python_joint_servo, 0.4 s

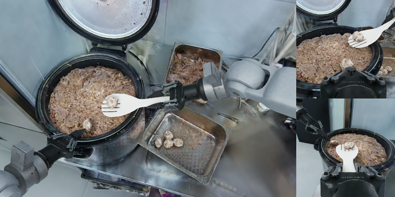R joints -122 -45 77 105 89 -3 -35, 448 23 340, 8 86 -51, 100 -8 3, 33. L joints 157 -30 -113 -144 -82 31 4, 375 239 290, 73 -42 -54, -50 -86 0, 0. Camera 95 34 951, 51 -1 -86, -2 -100 0
right.servo_j([-2.122, -0.794, 1.341, 1.841, 1.560, -0.045, -0.617])
right.gripper.move(0.033)
left.servo_j([2.740, -0.515, -1.974, -2.510, -1.436, 0.537, 0.069])
left.gripper.move(0.000)

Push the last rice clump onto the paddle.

right.servo_j([-2.119, -0.773, 1.334, 1.829, 1.561, -0.045, -0.621])
right.gripper.move(0.000)
left.servo_j([2.730, -0.451, -1.881, -2.472, -1.394, 0.482, 0.036])
